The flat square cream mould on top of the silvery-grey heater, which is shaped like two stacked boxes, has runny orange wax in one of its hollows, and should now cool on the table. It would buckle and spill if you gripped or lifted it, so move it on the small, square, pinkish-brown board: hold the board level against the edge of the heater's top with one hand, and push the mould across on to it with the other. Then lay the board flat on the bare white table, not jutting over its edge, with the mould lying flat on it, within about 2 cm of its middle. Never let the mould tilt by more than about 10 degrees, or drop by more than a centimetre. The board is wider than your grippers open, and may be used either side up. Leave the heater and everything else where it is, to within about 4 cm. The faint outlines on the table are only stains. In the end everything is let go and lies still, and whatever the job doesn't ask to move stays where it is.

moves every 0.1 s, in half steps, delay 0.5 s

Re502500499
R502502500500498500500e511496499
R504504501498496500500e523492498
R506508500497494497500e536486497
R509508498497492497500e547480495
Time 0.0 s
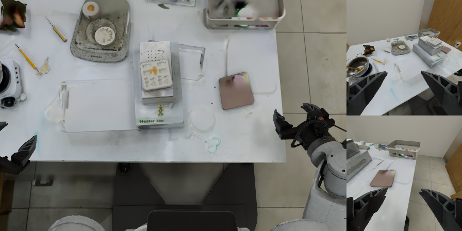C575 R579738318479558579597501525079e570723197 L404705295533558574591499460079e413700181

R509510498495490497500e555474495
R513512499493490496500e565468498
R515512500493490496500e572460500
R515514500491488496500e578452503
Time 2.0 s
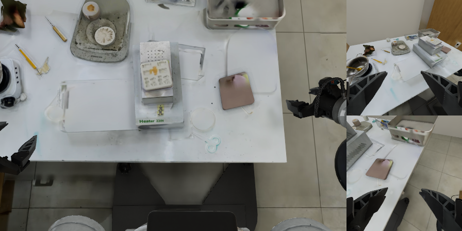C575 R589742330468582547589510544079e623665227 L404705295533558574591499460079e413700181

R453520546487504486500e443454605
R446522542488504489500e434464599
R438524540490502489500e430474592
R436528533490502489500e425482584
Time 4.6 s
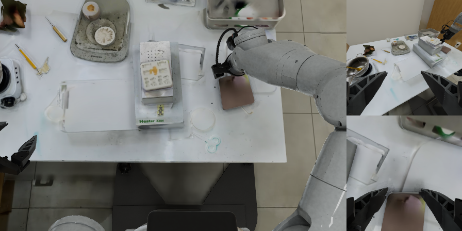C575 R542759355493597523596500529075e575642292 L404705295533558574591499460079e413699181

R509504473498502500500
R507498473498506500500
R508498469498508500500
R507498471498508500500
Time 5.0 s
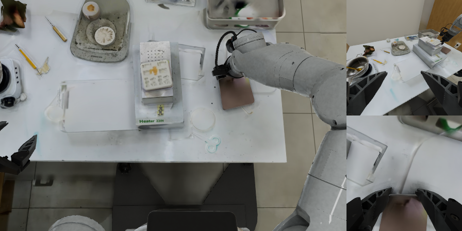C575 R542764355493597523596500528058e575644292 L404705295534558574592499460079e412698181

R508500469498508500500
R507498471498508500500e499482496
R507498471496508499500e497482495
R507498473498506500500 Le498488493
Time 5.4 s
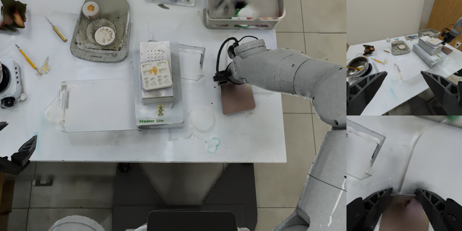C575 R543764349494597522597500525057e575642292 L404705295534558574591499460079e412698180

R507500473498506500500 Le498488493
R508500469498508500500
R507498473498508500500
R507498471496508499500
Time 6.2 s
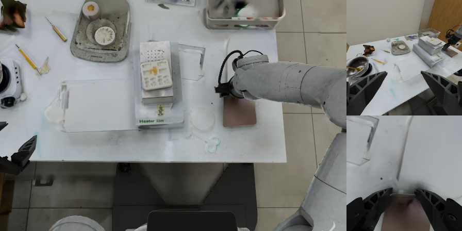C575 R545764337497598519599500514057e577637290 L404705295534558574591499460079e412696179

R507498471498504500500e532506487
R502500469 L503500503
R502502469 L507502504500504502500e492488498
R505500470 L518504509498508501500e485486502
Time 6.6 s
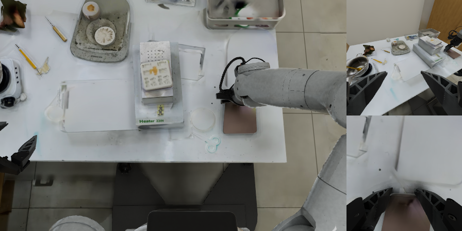C575 R546764332499598518600500508057e580636288 L404705295534558574591499460079e412696179

R507498471 L522508512498510501500
R507498471e526502486 L525508515498510501500
R507500471e528506486 L525508515497510503500
R502500469 L527506515497510503500
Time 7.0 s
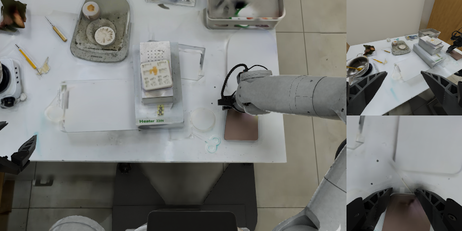C575 R547764326499598518600500506057e584636286 L404704295534558574591500459079e411696180

R502500468 L527506515498510501500
R505498470 L525506517500510502500
R507500473 L523506516499510504500
R507500471 L525506515497510503494
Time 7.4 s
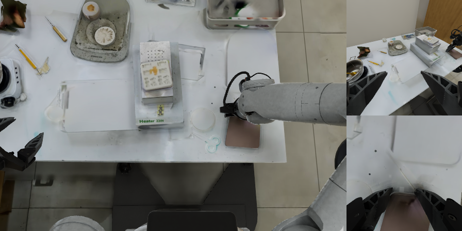C575 R549764320500598518600499506057e587636284 L409706298538560570588500452079e408694181

R508500469 L525506515498510501494
R508498469 L525506515498510501500
R507498471 L525506515500510502500
R505500472 L523506514500510502500
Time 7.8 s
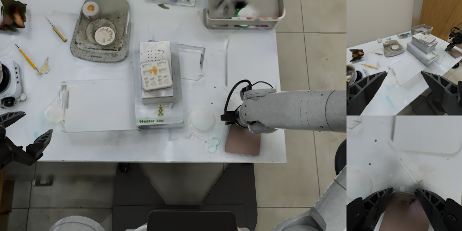C575 R549764315499598518600500506057e590636282 L413707301541562567584502446079e404692185

R505500470 L523506514497510503500e477482519
R506500477 L523504516497510503500e474480520
R504498483 L523508514497510503500
R504490493 L523508514498510501500
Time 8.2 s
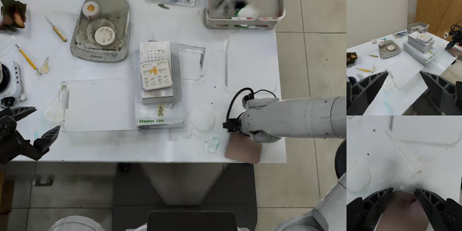C575 R550764309499598518600500506057e592635281 L419709304545564563580502440074e400691189

R502482499 L525506515498510501500
R502478500501502502500 L523506516498510501495
R502476500 L523506516498510501495
R504478493503504511500 L523506516499510504500
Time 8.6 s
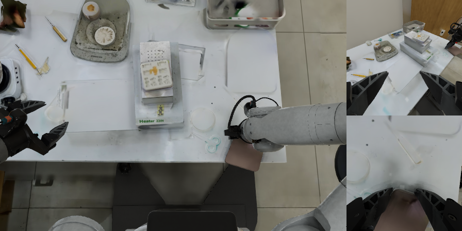C575 R551764304499598517600500506057e594634279 L423710307547566558576503435074e395688193

R505480487506508516500 L523506514499510504500e480474524
R510484478507512520500 L523506514498510501500e479472526
R506486477509510523500 L520510511495508503500
R508488475509512523500 L521508514497508503500
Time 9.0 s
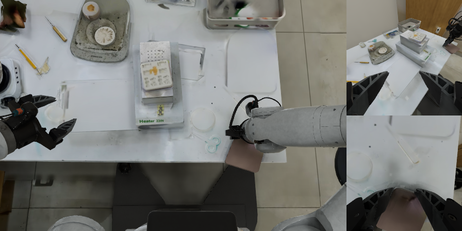C575 R551760304498598518600501505057e597633275 L428711310551568553570503429070e391685198

R508486477508512525500 L523506514498510501500
R508486477508512525495 L523506516498510501495
R510488478511514523495 L521506516497510503495
R508490477511514523500 L521506516499510504500
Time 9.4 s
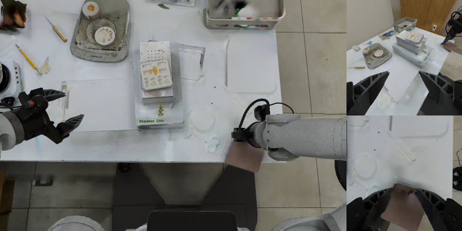C575 R553757301486596524599514500057e605632265 L433712313553569549565504424069e387681204

R506494475509512523500 L521506516500510502500
R508496475509512523500 L523506514498510501500
R511498474509512523500 L521506516497508503500
R511500472507510522500 L521506516497510503500
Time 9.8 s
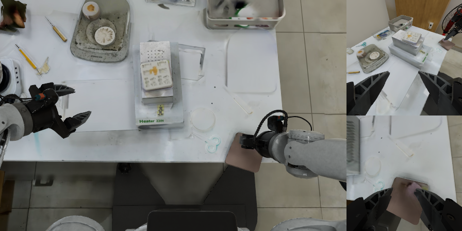C575 R554755296472591532595531494053e614634252 L438713316555571544559504420065e384677211

R513502472507510520500 L521506516497510503500
R515502475509512521495 L521508516499508504495
R511502472507512522495 L521508514499510504495
R513504472507512522500 L521506514497510503500
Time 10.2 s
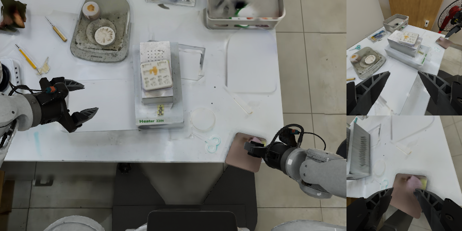C575 R555754291460582541587548489053e617633244 L443715319556573539553504416065e382672218

R513502474509512521500 L521506516497508503500
R512504470507512520500 L519510515497510503500
R510504469507510522500 L519510513497510503500
R512504470507512522500 L519510513497508503500
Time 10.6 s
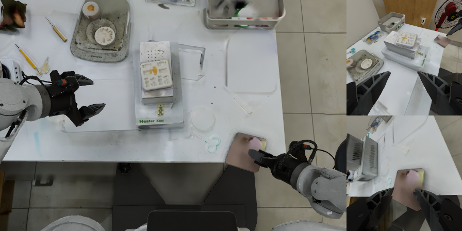C575 R557753286450571549577563487048e618634241 L448716322558575534547504412061e381666227

R512504470507512522500 L521510514497508503500
R512504470507510522495 L519510513497510503495
R511506472509512523495 L519508515497510503495
R511506474509512523500 L519508513497508503500
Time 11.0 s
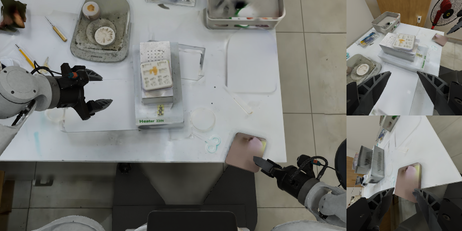C575 R559753281443559558564576487048e620640238 L453717325558576528540504408061e381659235

R509506473507512522500 L521508514497510503500
R510510478507510520500 L521508516497510503500
R507512481507510520500 L517508515497508503500
R505510489503506513500 L510506509
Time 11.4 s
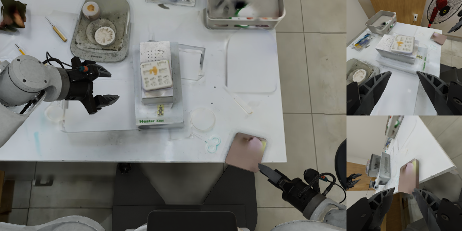C575 R561752276439544566549586488044e623648234 L457718328558578523533503406057e383654244

R502512492503506511500 L511504507498504501500
R501510496506508516500 L512504509498506501500
R499514496504508516500 L514504510500508502500
R500514498505506514494 L512504509500506502495
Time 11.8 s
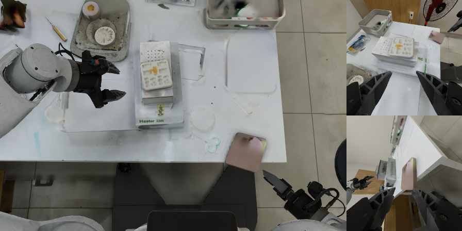C575 R563753272439530573534594490044e624657230 L462720331558579518527502404057e386649252

R502512500505506512494 L511504507498504501495
R501512504505506512500 L509502506498504501500
R499510504505504512500 L509502506
R499506504504504507500 L505502503500504500500
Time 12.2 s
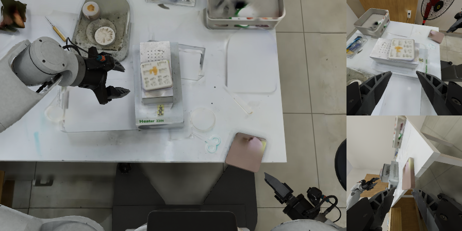C575 R563756271440522577525597492044e624666225 L465720333558580515523502403057e388647257

R501506504503504505500 L503502503
R501506504504502507500 L505502505498502501500
R499506504504502507500 L507502506
R499504506504504507500 L505502505500502502500
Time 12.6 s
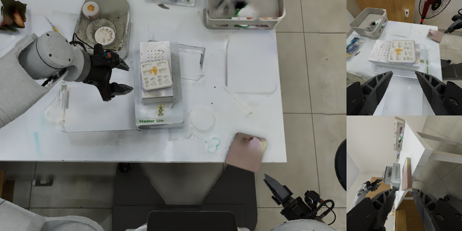C575 R563758271441515579516599494038e623673222 L467721334557581512520501402052e390646260

R499502504502504507500 L503502503
R501504504503502505500 L503502503500504500500
R501504504503502505500 L503502503
R499502504503502505500 L501502504
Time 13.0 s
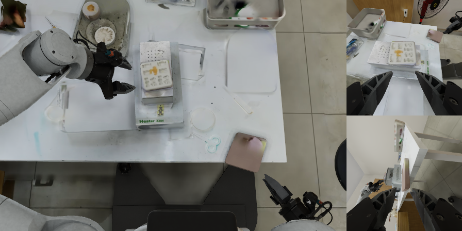C575 R563760271442511581512599495038e622677220 L468721335557581511518501402052e392645263

R499502504503502505500 L501500502
R499504506505502505500 L503500503500502502500
R499504506504502507500 L503500503
R499502504502502507500 L501502502
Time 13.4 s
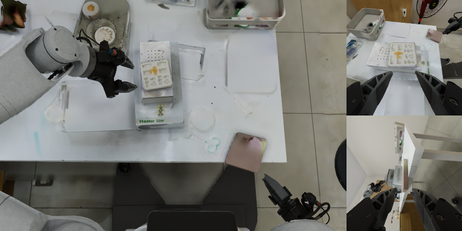C575 R564761271443508582508600496038e621680218 L469722336557581510516501401052e393645264

R499502504503504505500 L501502502498502500500
R499504504503504505500e490516481
R499504504503502505500e490516481 L501500502
R502504500
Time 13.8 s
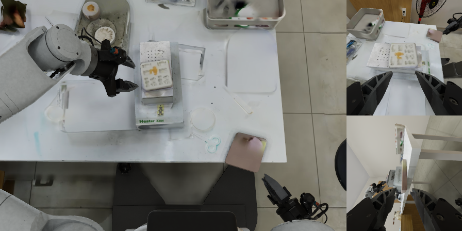C575 R563762272444504583504600498038e620683217 L470722336557582509515501401052e394645265

hold
hold
hold
R497498503502504500500
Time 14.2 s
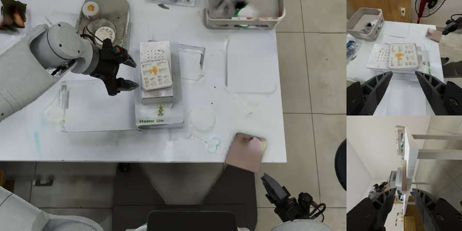C575 R563763272446501584501600500038e619686215 L471722337557582508514500401052e394645266

R495498505502506500500
R487496511500512502495
R481496518500518502495
R475496516500520502495
R475496516500520502500
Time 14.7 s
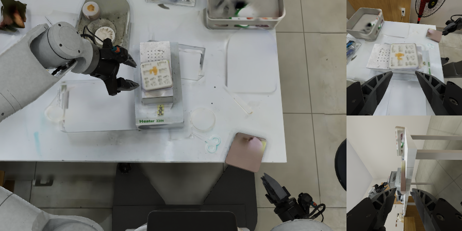C575 R563763273446500584501600500038e618687214 L471722337557582508514500401052e395645267

R479496517500516502494
R483496518500512500495e489514479
R490498516500506500495e492508483
R496498509
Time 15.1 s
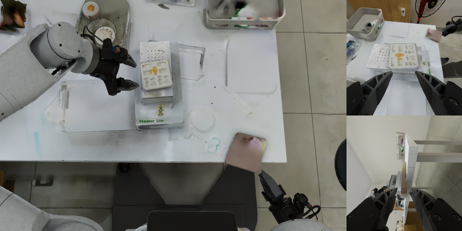C575 R561763275456500590500600500033e617689212 L471722337557582508514500401052e395645267

R499500506500500500474
R499500504500500500475
R500498502500500500486
R500498502500500500486
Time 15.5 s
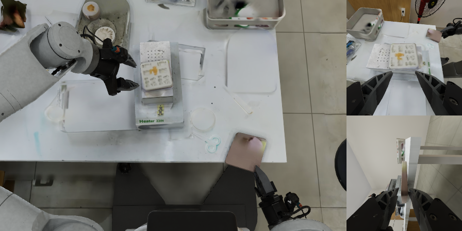C575 R557762279464500593500600500026e615692209 L471722337557582508514500401052e395645267

R500498502502500500486
R500494502
R500490502
R499480504
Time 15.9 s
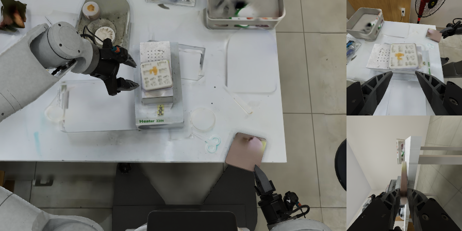C575 R557763279464500593500600500015e615692209 L471722337557582508514500401052e395645267

R500472502
R500468502
R498468501
R497470503
R497470503
R497468505
R497468505
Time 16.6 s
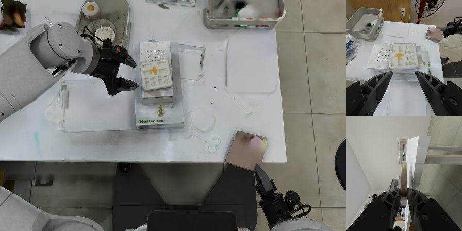C575 R557758279464500593500600500015e616689210 L471722337557582508514500401052e395645267

R496470507e508476502
R494470507e508478502
R495470505
R497472505
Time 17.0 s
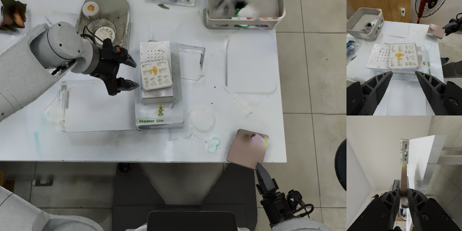C575 R557752280464500593500600500015e619684211 L471722337557582508514500401052e395645267

R496470507
R494470507
R494470507
R494470507
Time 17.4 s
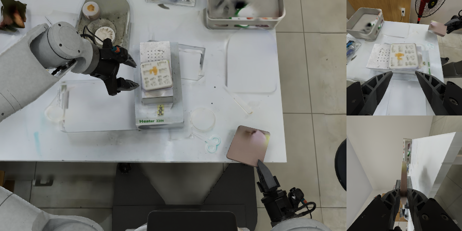C575 R556747281465500593500600500015e620680213 L471722337557582508514500401052e395645267

R495474505
R497480505
R499488504
R500494502
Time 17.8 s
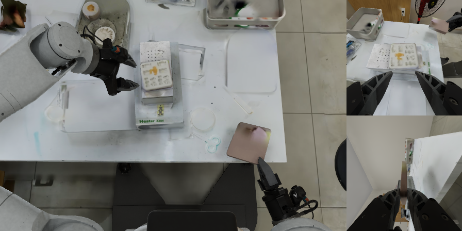C575 R555741283465500594500600500015e622676216 L471722337557582508514500401052e395645267

hold
hold
hold
hold
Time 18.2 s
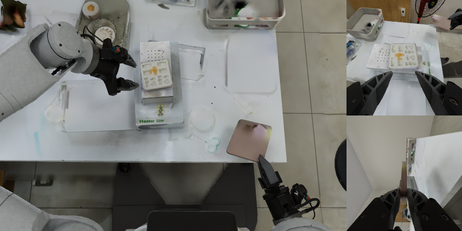C575 R555738283464500593500600500015e623674218 L471722337557582508514500401052e395645267

hold
R497498505500500502490e500502500
R488500522500498508490e498512493
R474504545500494515490e492528483
R463502567502492517490e487544478
R452494585503488519490e479558476
R441486594504482517490e473568477
R437478602507480512490e466576481
R433470601508476508490e459584490
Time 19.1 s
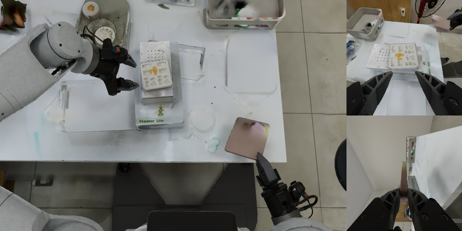C575 R552738287462499593494600499015e622677217 L471722337557582508514500401052e395645267

R434466599508474502490e453586498
R442464593510474494490e449582508
R452468585509476488490e446578517
R463474575508480484490e445570521
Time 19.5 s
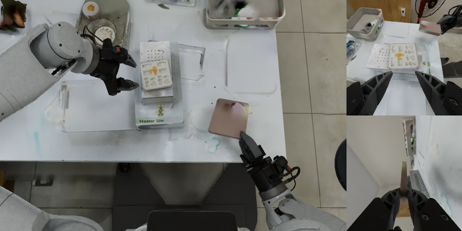C575 R539738305450493586482598498015e616689213 L471722337557582508514500401052e395645267

R474478564506486483490e449558524
R485484552504490484490e457546524
R490488539503492488490e466534522
R496492526504496493490e480520515
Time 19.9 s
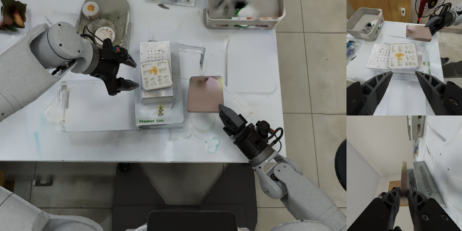C575 R525733321432493573487599497015e607705213 L471722337557582508514500401052e395645267

R499494512e492508508
R501498504
hold
hold
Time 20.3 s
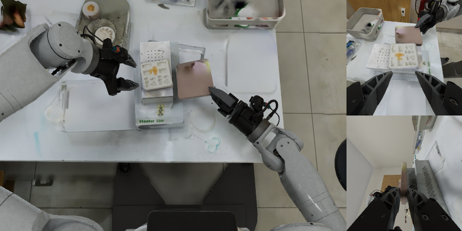C575 R520731331425500566499600499015e599715217 L471722337557582508514500401052e395645267

hold
R498502500
R495500497
R491502494 L500506500
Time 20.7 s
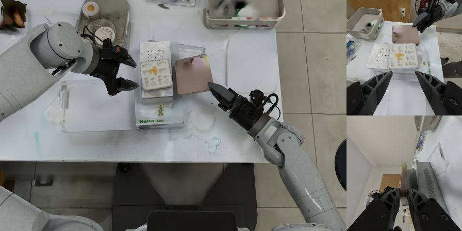C575 R520730333425500566500600500015e597717218 L471722337557582508514500401052e395645267

R488502491 L500510500
R487502493 L500518500
R487502495 L500526500
R491502496 L506524500500498502500
R493500496 L510516501
R495500497 L520508501
R497502497 L524504502
R497502497 L526502502
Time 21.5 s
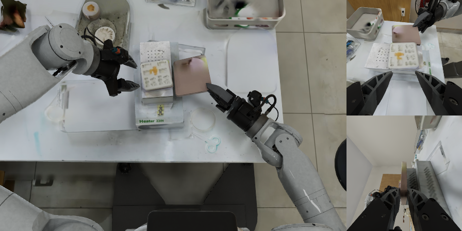C575 R518730332425500566500600501015e596717217 L471725337557582508514500401052e395645267

R497502497 L528502503
R497502497 L529502501
R497502497 L528502503
R497502497 L530502503
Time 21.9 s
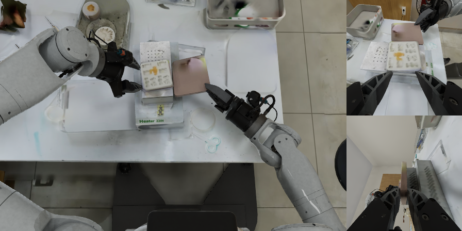C575 R518730332425500566500600501015e596717217 L474727337557582508515500401052e396646269

L530502503
L516500502
L514500501
L519502505
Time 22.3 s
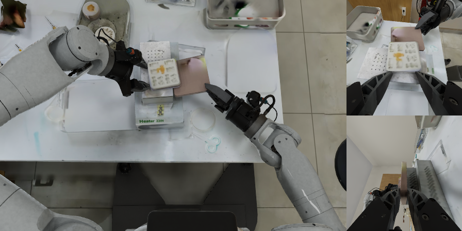C575 R518730332425500566500600501015e596717217 L480727338557582508515500401052e399646272

L518502502
L516500502
L517500504e514486510
L518500502e516486510
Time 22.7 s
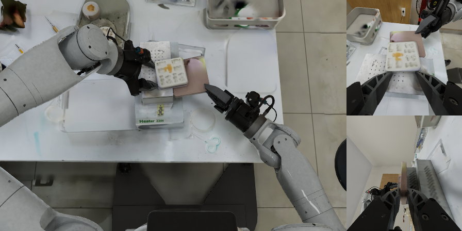C575 R517730331425500566500600500015e596717217 L484727338557582508515500401052e401646275

L507500504
L507500504
L511500505
L514502503
